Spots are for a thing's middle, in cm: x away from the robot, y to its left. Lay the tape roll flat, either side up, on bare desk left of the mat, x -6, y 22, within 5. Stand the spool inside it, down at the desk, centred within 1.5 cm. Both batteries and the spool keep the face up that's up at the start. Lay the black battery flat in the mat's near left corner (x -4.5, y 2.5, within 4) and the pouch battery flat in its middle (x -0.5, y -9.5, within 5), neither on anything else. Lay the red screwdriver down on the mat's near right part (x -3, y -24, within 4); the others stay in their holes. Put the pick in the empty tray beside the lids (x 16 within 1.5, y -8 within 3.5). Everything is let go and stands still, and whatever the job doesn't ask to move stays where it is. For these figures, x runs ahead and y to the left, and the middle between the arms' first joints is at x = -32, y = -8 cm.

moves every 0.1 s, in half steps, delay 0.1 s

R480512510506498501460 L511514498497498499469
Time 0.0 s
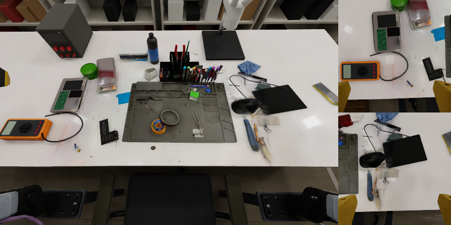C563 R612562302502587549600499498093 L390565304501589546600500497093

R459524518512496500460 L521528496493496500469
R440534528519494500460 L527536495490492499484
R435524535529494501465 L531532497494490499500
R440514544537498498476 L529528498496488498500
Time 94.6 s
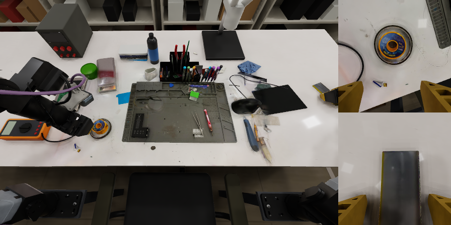C563 R682635343476582552592502539069 L425610294506599514591500458063

R500508493493504497469
R500506493493504497469
R500506493493504500484
R498506489493504500492
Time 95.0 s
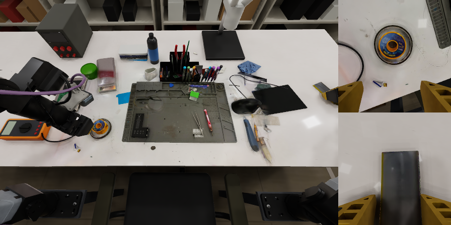C563 R682635344477582553592501539047 L425610294506599514591500458063

R498504489493506500492
R498506489493506500492
R498506489491504501490
R498506489491504501490
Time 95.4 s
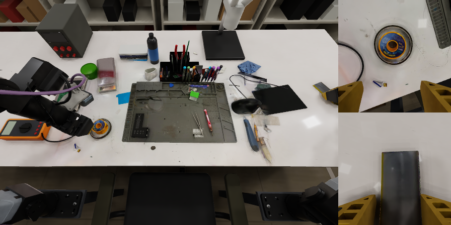C563 R682635344477582553592500539047 L425610294506599514591500458063

R498504489491504501490
R498504489491506501490
R498504489491506501490
R498506489491504501490
R498504489491504501490
R498504489491504501490
R498504489491504501490
R498504489491506501490
R498506489491506501490
R499504491491504501490
R499504491491504501490
R499504491491504501490
R499504491491504501490
R499504491491504501490
R499504491491504501490
R499504494493504500490
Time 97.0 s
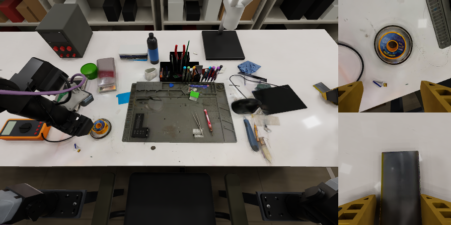C563 R682635343477582553593501538047 L425610294506599514591500458063

R500504496
R500504496
R500504496
R498504497
R498504497
R500504496
R500504496
R498480497
R497456495
R490414495
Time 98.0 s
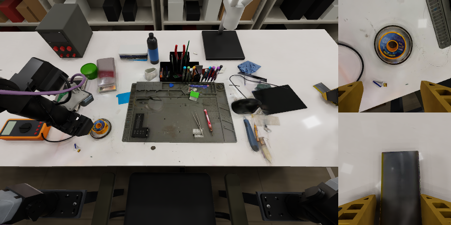C563 R682635342477583551593503537047 L425610294506599514591500458063

R483376499
R458376500506498494490
R434388496510498494490
R411398494512496493490
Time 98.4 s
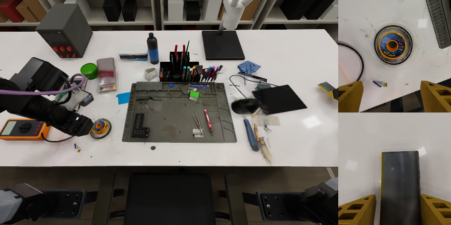C563 R679628339476586546594508535047 L425610294506599514591500458063

R435410512517496489490
R445422522521498485490
R447434521523500484490
R429440511519500486490
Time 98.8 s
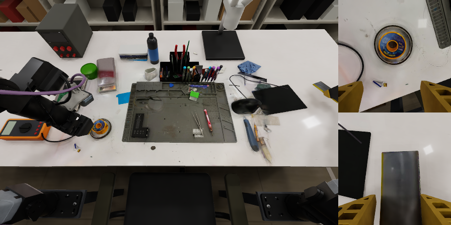C563 R666623335473586542593512535047 L425610294506599514591500458063

R444434520523498484490
R447428528526498481490
R445430525527500483490
R431436514524500485490
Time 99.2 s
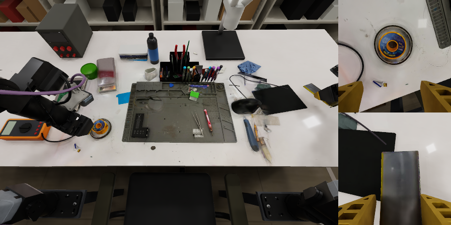C563 R654621332473587541593512535047 L425610294506599514591500458063

R443436519524500485490
R445436522525500487490
R442440520525500487490
R428444514523500488490
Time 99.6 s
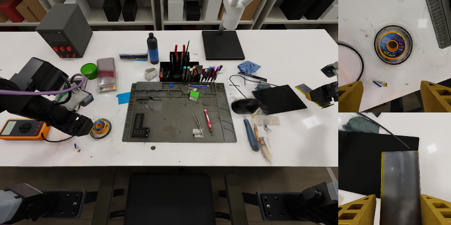C563 R642619329474587541593511535047 L425610294506599514591500458063

R441444518523500488490
R440442521526500489490
R439444519526502489490
R424448514524502490490
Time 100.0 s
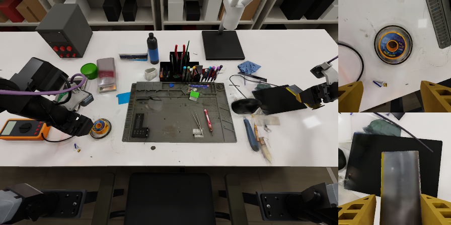C563 R630618327475588541593510536047 L425610294506599514591500458063

R437448520524502490490
R438448522525502491490
R437452520525504491490
R425454516525504491490
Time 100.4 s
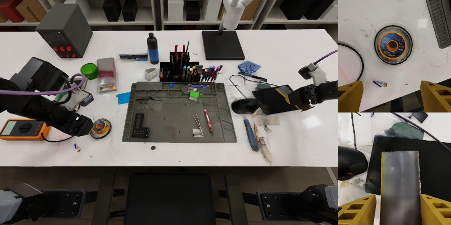C563 R618617325476589540593509536047 L425610294506599514591500458063

R437452520526504493490
R438450522527504495490
R436452523527506495490
R422456518527506495490
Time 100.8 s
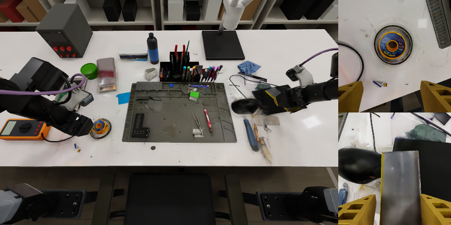C563 R606616323478589540593507535047 L425610294506599514591500458063

R434456522527504495490
R436454523528508497490
R434456527528508499490
R419458522528508499490
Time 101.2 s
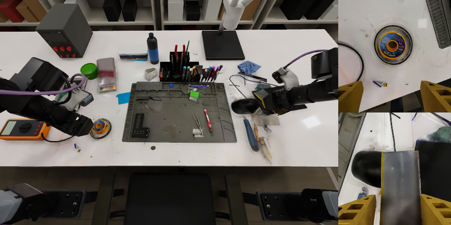C563 R595616321480590539593505535047 L425610294506599514591500458063

R432456523529506501490
R433454525529508501490
R431454526529510501490
R416456524530510503490
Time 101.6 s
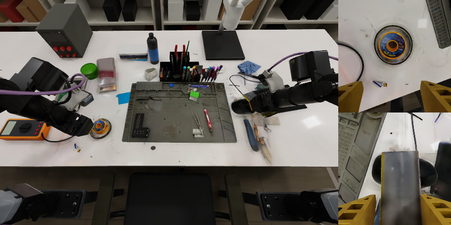C563 R583617319482590539594504535047 L425610294506599514591500458063

R428456524528508504490
R430458524528510507490
R427460526526512505490
R410460525528510507490
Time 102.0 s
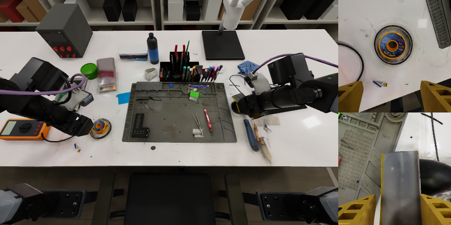C563 R571617317484590540594501533047 L425610294506599514591500458063

R422462529526508508490
R423460536527510509490
R415454541528512511490
R398450540528510511490
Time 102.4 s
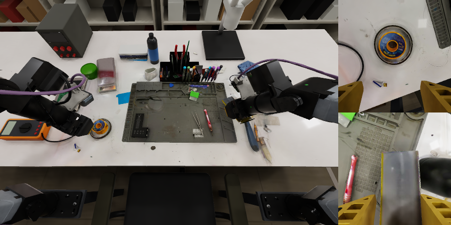C563 R561619314487591540595499532047 L425610294506599514591500458063

R410450537526508512490
R413454535526510512490
R413458530523512511490
R398460525523510511490
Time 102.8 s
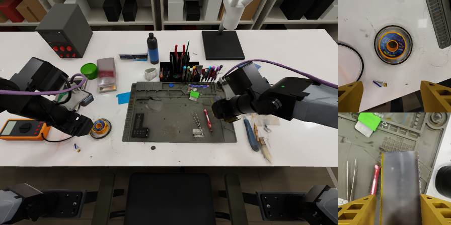C563 R549618314488590543595498530047 L425610294506599514591500458063

R413460523522508512490
R416462519519510512490
R416462519518510510490
R400464517518510510490
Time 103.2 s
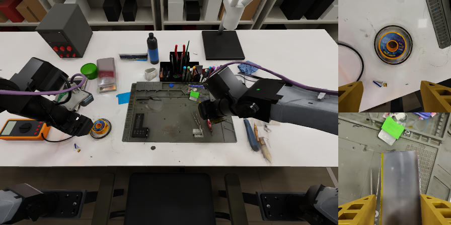C563 R536618314489589545596497528047 L425610294506599514591500458063

R415466510515506509490
R418468508515508509490
R418470508514510508490
R404470508514508508490
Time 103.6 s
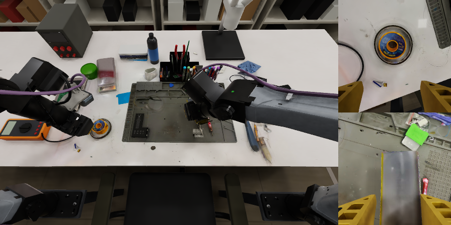C563 R524619313490588547596497527047 L425610294506599514591500458063

R422472506512506509490
R433486506512506509490
R441502508512508509490
R444522511512506509490
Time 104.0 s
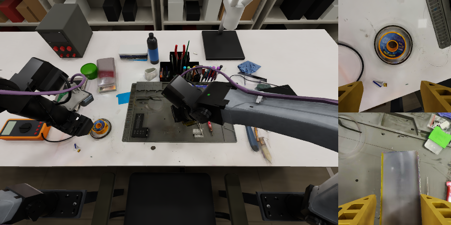C563 R513620312491588547597497525047 L425610294506599514591500458063

R444534509512504509490
R456512513515504512490
R457504522518502515490
R458500524519502516490
